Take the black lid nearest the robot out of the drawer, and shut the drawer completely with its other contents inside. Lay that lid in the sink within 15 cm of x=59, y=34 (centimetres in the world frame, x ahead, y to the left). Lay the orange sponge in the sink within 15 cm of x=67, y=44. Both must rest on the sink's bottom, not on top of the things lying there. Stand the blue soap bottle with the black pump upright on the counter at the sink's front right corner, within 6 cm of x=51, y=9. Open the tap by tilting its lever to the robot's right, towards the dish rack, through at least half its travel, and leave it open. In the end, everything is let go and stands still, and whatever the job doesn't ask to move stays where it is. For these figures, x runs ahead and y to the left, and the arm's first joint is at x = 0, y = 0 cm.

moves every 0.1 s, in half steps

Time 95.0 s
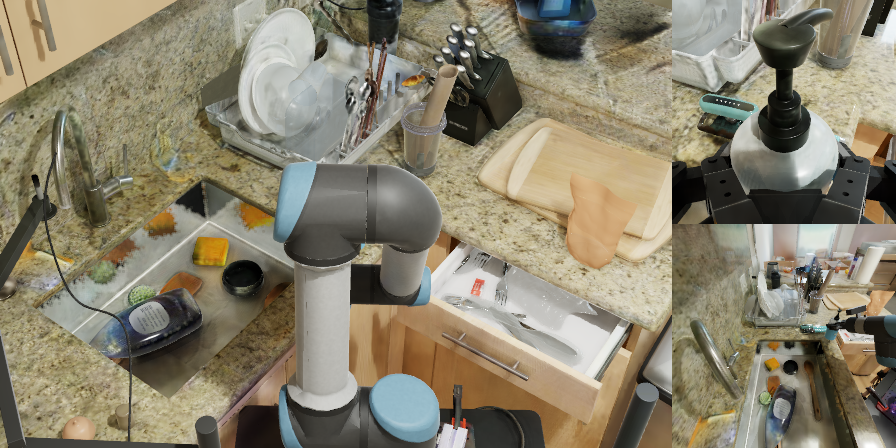C543 R506824609517554582598500480058

R504498495
hold
hold
hold
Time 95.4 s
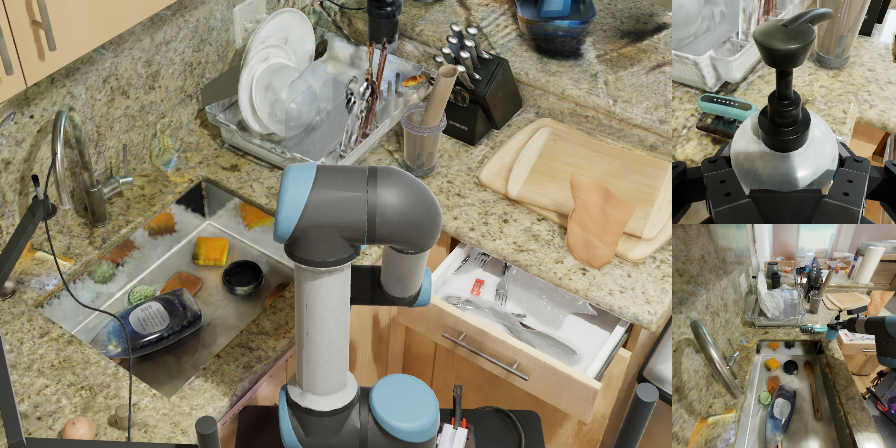C543 R506823608517554582598500480058

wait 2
R498510504
R498520504
R498528504
R497532502
R497530502
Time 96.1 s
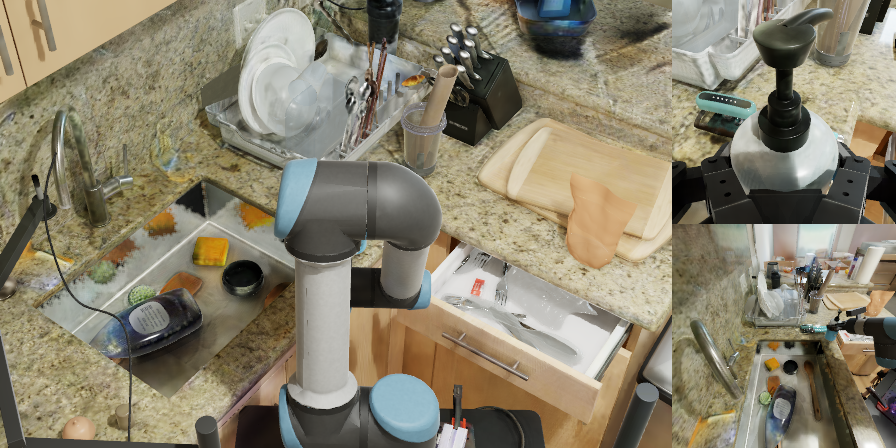C543 R506826609517554582598500480058

R497528500
R497524500
R497518500
R497514500
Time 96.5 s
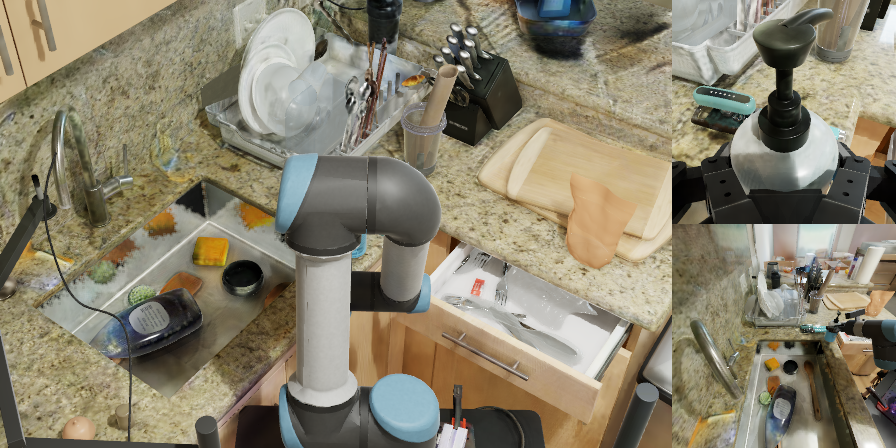C543 R506828609517554583598500480058

R497510500
R497508500500500500527
R497506500500500500527
R496498491500500500527
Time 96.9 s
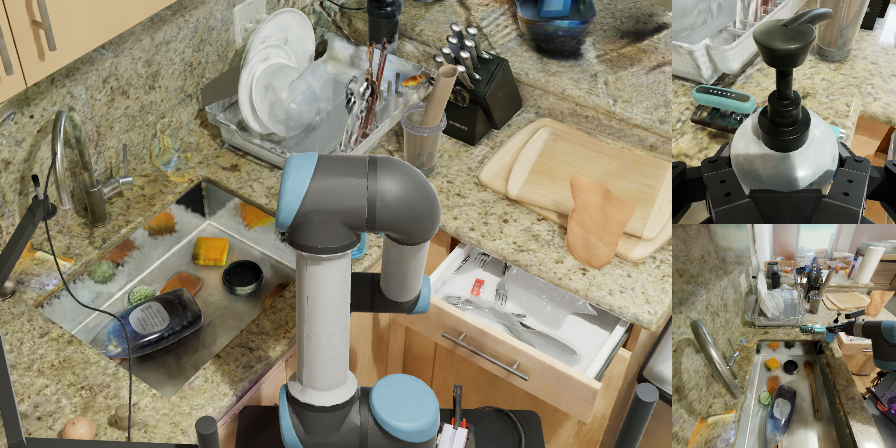C543 R506828609517554583598500480058

R494492482500500500527
R490476463498500501524
R488460444498500501509
R491446424
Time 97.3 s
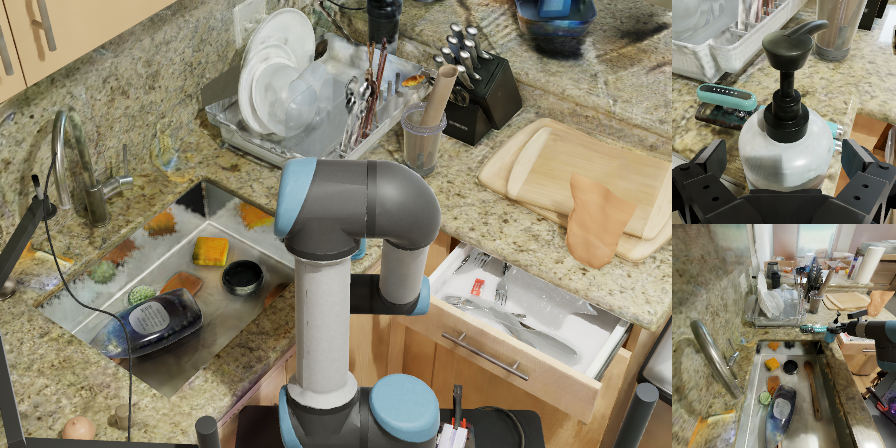C543 R505827606517554583598500479085

R497438410
R503432398
R509428388
R512434396
